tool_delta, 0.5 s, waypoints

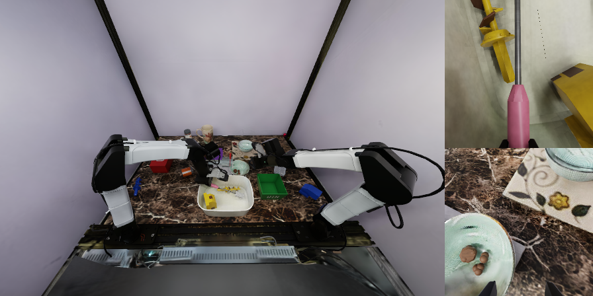R 178 540 501, -41 71 57, 88 16 44, 40. L -69 555 367, 21 98 -3, -21 1 -98, 16. Camera 643, 0 65 76, 100 0 0

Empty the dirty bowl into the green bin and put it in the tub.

R498493501505499500501 L499500503501499499484
